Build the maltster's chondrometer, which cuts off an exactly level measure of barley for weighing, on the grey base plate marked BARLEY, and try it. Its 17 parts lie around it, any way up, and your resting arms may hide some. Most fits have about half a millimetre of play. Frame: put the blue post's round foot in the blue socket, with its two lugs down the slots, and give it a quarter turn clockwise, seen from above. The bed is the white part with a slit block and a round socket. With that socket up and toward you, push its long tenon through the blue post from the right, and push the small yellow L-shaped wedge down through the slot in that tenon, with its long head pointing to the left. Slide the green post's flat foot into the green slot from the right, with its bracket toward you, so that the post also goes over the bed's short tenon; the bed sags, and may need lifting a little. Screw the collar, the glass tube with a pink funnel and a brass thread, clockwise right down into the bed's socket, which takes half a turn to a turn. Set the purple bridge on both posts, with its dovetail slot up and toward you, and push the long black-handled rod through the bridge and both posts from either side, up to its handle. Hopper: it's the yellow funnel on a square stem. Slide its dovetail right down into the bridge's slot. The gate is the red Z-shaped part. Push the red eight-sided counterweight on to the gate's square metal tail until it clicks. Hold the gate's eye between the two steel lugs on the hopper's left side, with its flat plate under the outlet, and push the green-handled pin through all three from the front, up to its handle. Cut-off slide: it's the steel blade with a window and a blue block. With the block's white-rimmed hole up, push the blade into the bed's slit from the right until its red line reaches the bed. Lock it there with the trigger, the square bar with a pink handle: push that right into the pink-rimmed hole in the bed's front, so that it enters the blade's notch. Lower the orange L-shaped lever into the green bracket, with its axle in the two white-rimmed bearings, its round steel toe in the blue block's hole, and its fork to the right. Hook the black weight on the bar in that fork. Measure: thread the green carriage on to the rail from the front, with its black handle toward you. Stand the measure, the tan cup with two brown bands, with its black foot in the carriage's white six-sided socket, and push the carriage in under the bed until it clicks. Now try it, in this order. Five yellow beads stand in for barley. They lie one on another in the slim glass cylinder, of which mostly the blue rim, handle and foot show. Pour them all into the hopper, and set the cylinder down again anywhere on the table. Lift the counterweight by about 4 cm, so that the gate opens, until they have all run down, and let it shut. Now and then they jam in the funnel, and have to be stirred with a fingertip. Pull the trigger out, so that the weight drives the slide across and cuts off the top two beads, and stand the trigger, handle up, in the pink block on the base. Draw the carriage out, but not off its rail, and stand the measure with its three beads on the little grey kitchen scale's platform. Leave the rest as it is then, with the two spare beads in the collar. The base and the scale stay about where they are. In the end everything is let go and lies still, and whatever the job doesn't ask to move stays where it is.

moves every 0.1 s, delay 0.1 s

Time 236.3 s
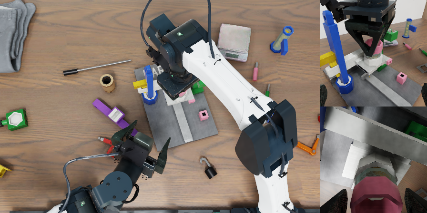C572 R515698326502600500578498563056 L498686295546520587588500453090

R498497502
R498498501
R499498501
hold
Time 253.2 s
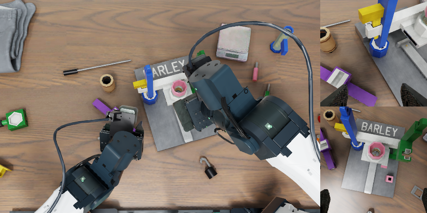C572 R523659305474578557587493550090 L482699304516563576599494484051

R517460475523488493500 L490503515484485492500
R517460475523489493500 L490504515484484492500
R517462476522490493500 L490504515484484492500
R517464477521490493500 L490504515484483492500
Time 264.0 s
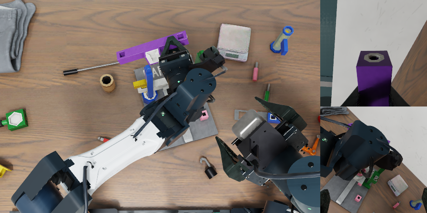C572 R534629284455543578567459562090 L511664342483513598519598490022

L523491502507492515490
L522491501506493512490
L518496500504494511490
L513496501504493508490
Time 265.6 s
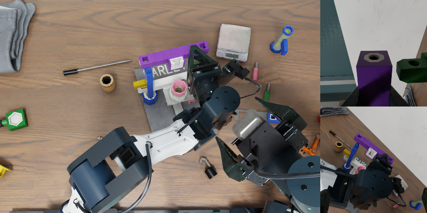C572 R534629284455543578567459562090 L521671343473500596496600499022

L503495500502500497490
L503496500
L503497501
L502496501
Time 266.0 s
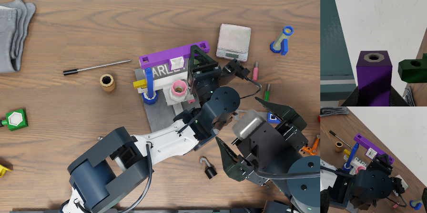C572 R534629284455543578567459562090 L522671343473500596497600500022

L502495501
L501494501
L501496501
L501498500
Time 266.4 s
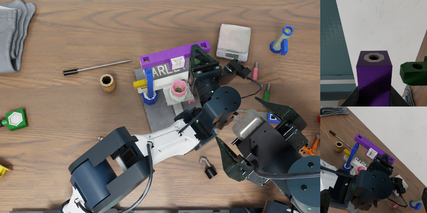C572 R534629284455543578567459562090 L522670343473499596499600500022

hold
hold
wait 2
L501502499500499501490
L501503498501498501490
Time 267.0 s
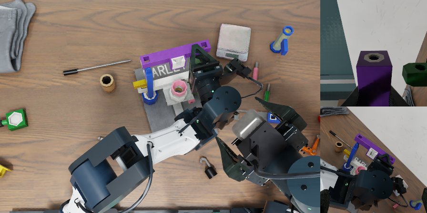C572 R534629284455543578567459562090 L522670343473499596499600501022

L501506498
L500508499499499503490
L499509500499499503490
L499508500
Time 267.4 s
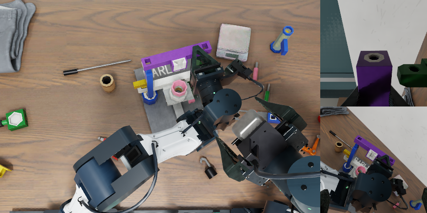C572 R534629284455543578567459562090 L523671342471498596499600502022

L499508500
L499506500
L499504499
L499504499
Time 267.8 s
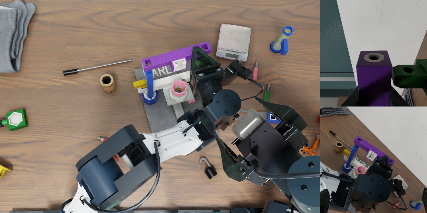C572 R534629284455543578567459562090 L523672343471498596498600502022

L499504499
L499504499
L499504499
L499504499
L499504499
L499504499
L499504500
L499503500
hold
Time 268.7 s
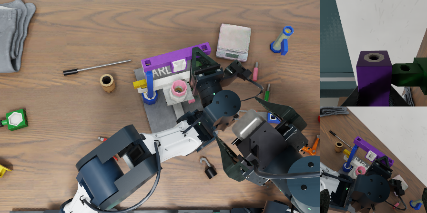C572 R534629284455543578567459562090 L523673342471498596498600502022

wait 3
L499501501
L499503501
L499505501
L499507501
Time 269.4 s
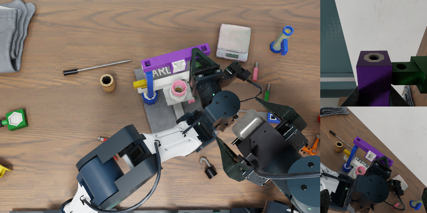C572 R534629284455543578567459562090 L523674342471498596498600502022

L499505501
L499503501
L499503501
L499503501
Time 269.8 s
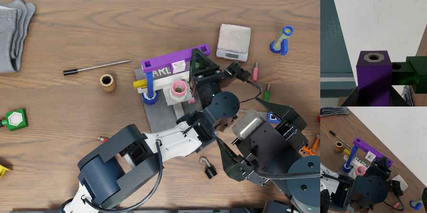C572 R534629284455543578567459562090 L523674342471498596497600502022

L499503501
L499503501
L499503501
L499503501
hold
L499497500
L500496500
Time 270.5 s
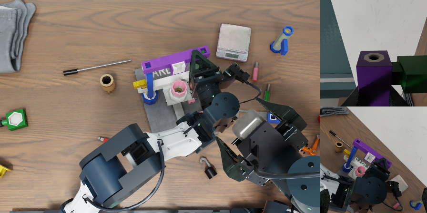C572 R534629284455543578567459562090 L523676342471498596496600501022

L500496500
L500496500
L499500500
L499503501
L499505501500500500490
L499509501
L500512500
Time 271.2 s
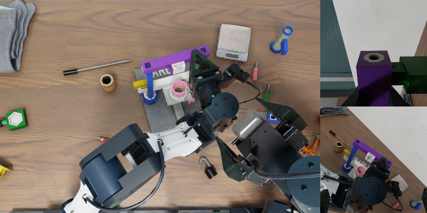C572 R534629284455543578567459562090 L523676342471498596498600502022

L500513501
L500514501
L500514500
L500513500499500503490
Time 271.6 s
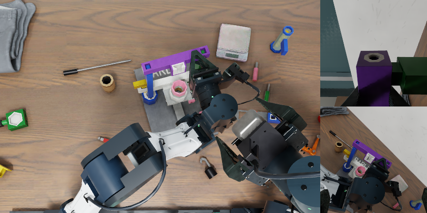C572 R534629284455543578567459562090 L523676342471497596500600503022

L499513501498500504490
L500513501497500505490
L500513500497500505490
L499513501497500505490
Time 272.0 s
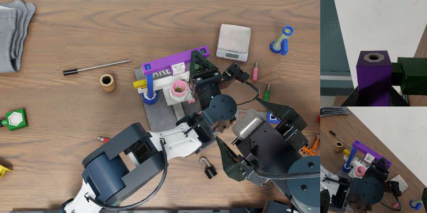C572 R534629284455543578567459562090 L523676342471496596501600504022

L499513501497500505490
L500513500497500505490
L500512500498500504490
L499511500498500504490
L500512500498500504490
L500512500498500504490
L500512500497500504490
L500512500497500504490
L500511500498500504490
L500511500498500504490
L500511500498500504490
L500512500497500505490
L499513500497500506490
L499515500497499505490
L499517500497500505490
L500514500498500504490
L500510500498500504490
L500511500498500504490
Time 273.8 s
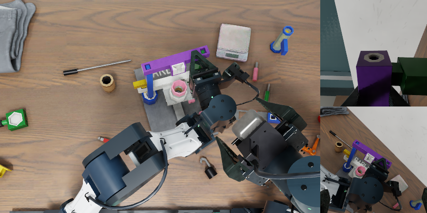C572 R534629284455543578567459562090 L523676342471496596501600504022

L500511500498500504490
L500511500498500504490
L500511500498500504490
L500511500498500504490
L500511500498500504490
L500511500498500504490
L500511500498500504490
L500511500498500504490
L500511500498500504490
L500512500498500504490
L500511500498500504490
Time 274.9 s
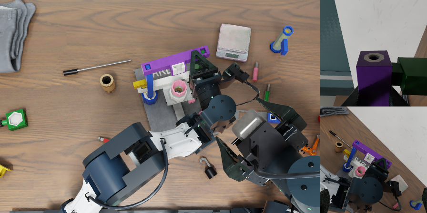C572 R534629284455543578567459562090 L523676342471496596501600504022

L500511500498500504490
L500512500497500505490
L500513499497500506490
L500514499497500505490
L500517499497500505490
L501514499498500505490
L501511499499500504490
L501512499498500505490
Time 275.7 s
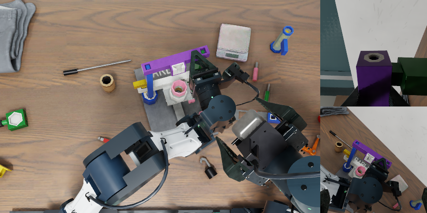C572 R534629284455543578567459562090 L523676342471495596501600505022

L501512499498500505490
L501512500497500504490
L501512499497500504490
L501511499498501504490
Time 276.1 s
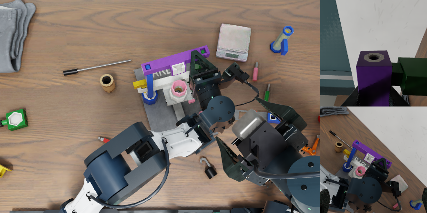C572 R534629284455543578567459562090 L523676342471495596501600505022

L501511499498501504490
L501511499498500504490
L501512499497500504490
L501512499497500504490
L501511499498500504490
L501511499498500504490
L501511499498500504490
L501512499497500504490
L501507499498500504490
L501502499499500502490
L501498499
L501493499499500501490
L501489499
L501484499501500500490
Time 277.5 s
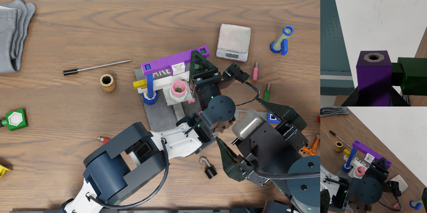C572 R534629284455543578567459562090 L523676342471496596500600504022

L502480499
L502476499502500498490
L502476499502500497490
L501476499503500496490
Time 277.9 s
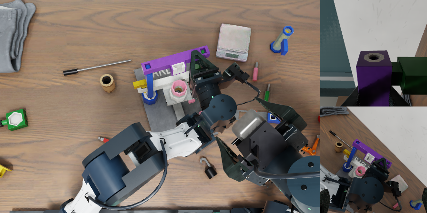C572 R534629284455543578567459562090 L523676342471497596498600503022

L501476499504500495490
L501477499503500495490
L501477499503500495490
L501477499504500495490
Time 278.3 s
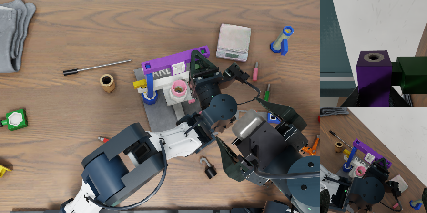C572 R534629284455543578567459562090 L523676342471497596496600502022

L501478499504500495490
L500478500504500495490
L500479500504500495490
L500481500503500494490
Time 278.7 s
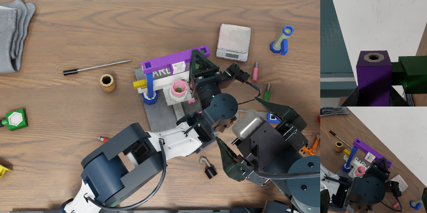C572 R534629284455543578567459562090 L523674342471496596497600503022

L500483499503500495490
L499490500502500497490
L499498500
L500504500
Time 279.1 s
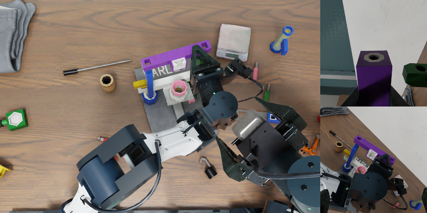C572 R534629284455543578567459562090 L523670342471495595501600506022

L501504500
L500504500
L500504500
L500504500
L500504500
L500504500
L500503500
L500503500
L501505500498500503490
L501506500497500506490
L501508500497501509490
L502508500496501510490
L502508500496501509490
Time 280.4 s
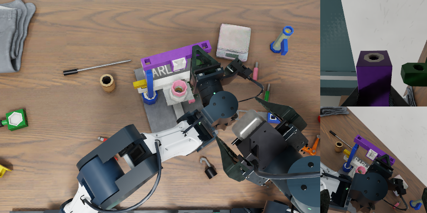C572 R534629284455543578567459562090 L523670342471495595497600504022

L502508500497501507490
L501507500498501504490
L501507500499501503490
L501506500499501503490
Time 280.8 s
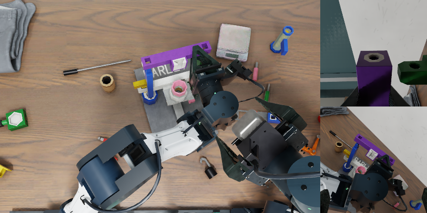C572 R534629284455543578567459562090 L523670342471495595494600503022

L502507500498501503490
L502508500498501503490
L501507500
L501505500
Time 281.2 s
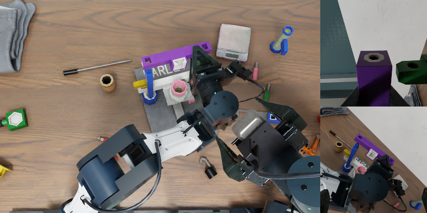C572 R534629284455543578567459562090 L523671342471496596492600502022

L501505500
L502503501
L502503501
L501502500
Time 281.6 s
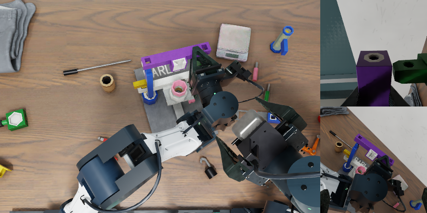C572 R534629284455543578567459562090 L523672342471496596491600501022

L501502500
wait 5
L500502500
L500504501
L500506501
L499507501
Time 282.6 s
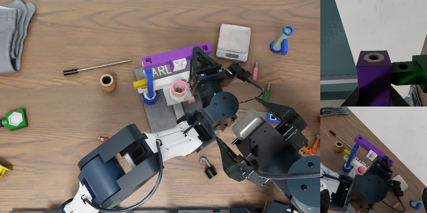C572 R534629284455543578567459562090 L523673342472496596490600501022

L499504500
L499502500
hold
hold
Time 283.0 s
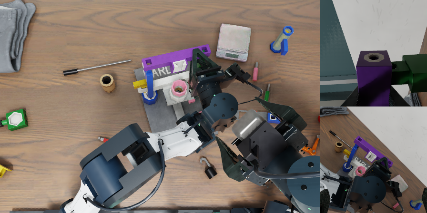C572 R534629284455543578567459562090 L523674342472497596490599501022

hold
hold
hold
hold
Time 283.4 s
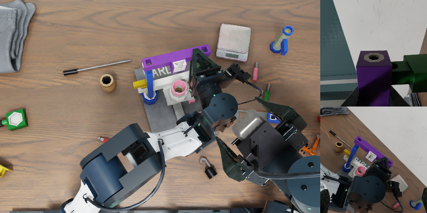C572 R534629284455543578567459562090 L523674342472496596491600501022

hold
L500499499
L500500499501500499490
hold
L500502500501500499490
L500502500500500498490
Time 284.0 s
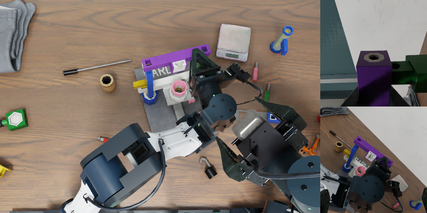C572 R534629284455543578567459562090 L523674342472496596493600502022

L500502500
L500501500501500497490
L500500499501500496490
L500501500501500496490
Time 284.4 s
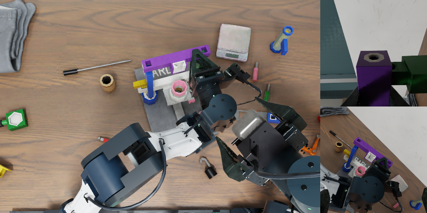C572 R534629284455543578567459562090 L523675342472496596494600503022

L500500500501500497490
hold
hold
hold
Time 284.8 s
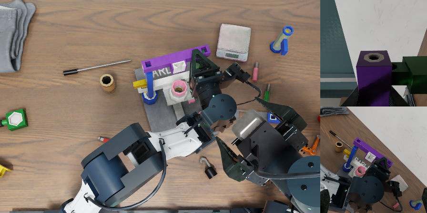C572 R534629284455543578567459562090 L523675342471496596496600503022

L499503500
L499505500499499500490
L500508500
L499509500
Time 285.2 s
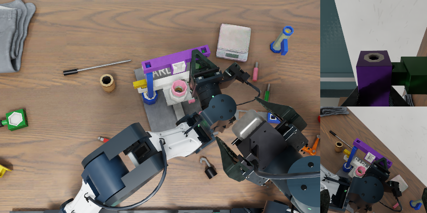C572 R534629284455543578567459562090 L523676342471496596497600503022

L499508500
L500510500
L500513500
L500513500
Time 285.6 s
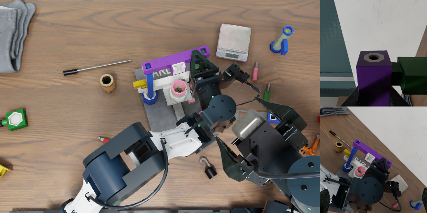C572 R534629284455543578567459562090 L523676342471496596499600504022

L500513500498500503490
L500513500498500503490
L500513500498500503490
L500513500498500504490
L500513500498500504490
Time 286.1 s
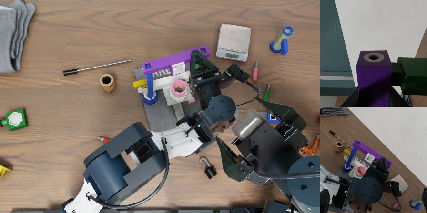C572 R534629284455543578567459562090 L523676342471495596500600505022

L500513500498500504490
L500512500498500504490
L500512500498500503490
L500512500497500503490
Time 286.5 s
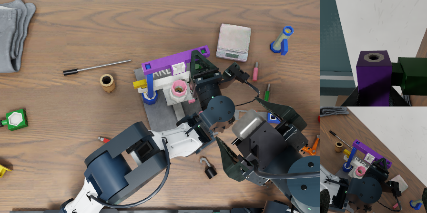C572 R534629284455543578567459562090 L523676342471495596500600505022

L500512500497500503490
L500511500498500503490
L500511500498500503490
L500512500498500503490
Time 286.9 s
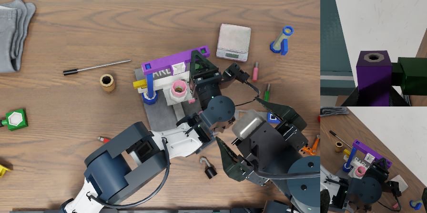C572 R534629284455543578567459562090 L523676342471495596500600505022

L500512500498500503490
L500512500497500503490
L499512500497499504490
L498511500497499504490
L498514500497499504490
L498517500497499504490
L498518500497499504490
L499515500498500504490
L499512500498500503490
L500512500498500504490
L500512500498500503490
L499512500497500503490
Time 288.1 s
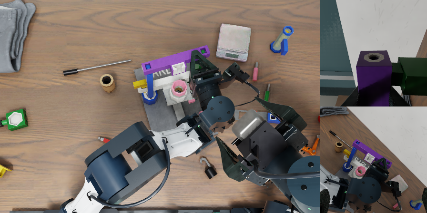C572 R534629284455543578567459562090 L523676342471495596500600505022

L499512500497500503490
L499511500498500503490
L499511500498500503490
L500512500498500503490
L500512500498500503490
L500512500497500503490
L499512500497500504490
L499511500498500503490
L500511500498500503490
L500512500498500503490
L500512499497500504490
L500512499496500505490
L500515499497499504490
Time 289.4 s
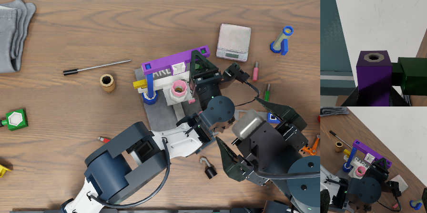C572 R534629284455543578567459562090 L523676342471495596500600505022

L499517499497499504490
L499518499497499504490
L500515499497500504490
L500512500498500503490
L500512500498500503490
L501513499498500504490
L500513500498500504490
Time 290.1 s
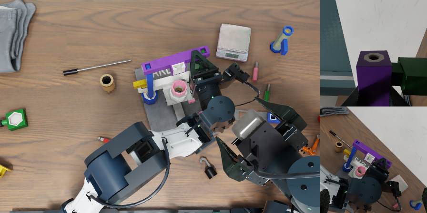C572 R534629284455543578567459562090 L523676342471495596500600505022

L500513500497500504490
L501513499497500503490
L500512499498500503490
L500512499498500503490
L501513500497500503490
L500513499497500503490
L500512499498500503490
L500512499498500503490
L500512500497500503490
L500513500497500503490
L500512499498500503490
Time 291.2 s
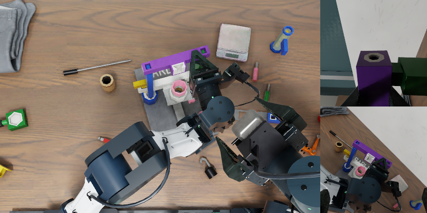C572 R534629284455543578567459562090 L523676342471495596500600505022

L500507499
L500504500498500502490
L500499500
L500494500499500501490
L500490500
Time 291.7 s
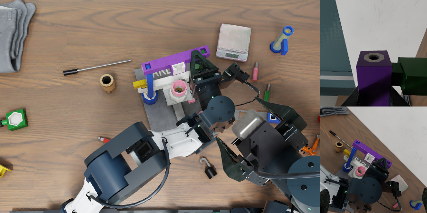C572 R534629284455543578567459562090 L523676342471495596500600505022

L500485500500500500490
L500481500
L499477500502500499490
L499477500502500498490
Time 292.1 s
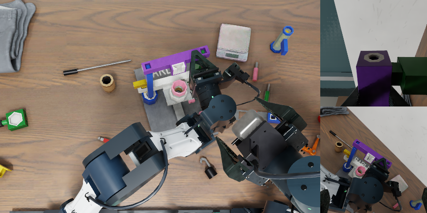C572 R534629284455543578567459562090 L523676342471496596498600503022

L500478500
L500478500502500498490
L500478500503500498490
L500478501503500498490
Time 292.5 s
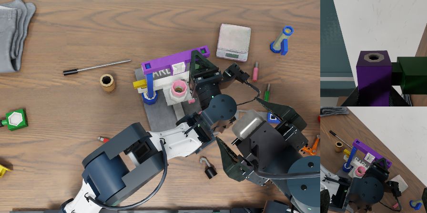C572 R534629284455543578567459562090 L523676342471496596498600503022

L500478501503500498490
L500479500503500497490
L500479500503500496490
L500480500503500496490
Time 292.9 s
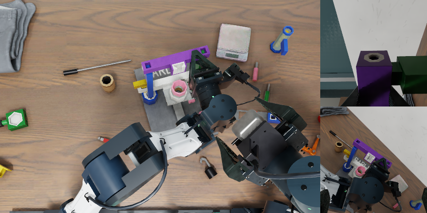C572 R534629284455543578567459562090 L523676342471496596496600503022

L500481500503500495490
L500487500502500497490
L500494500
hold
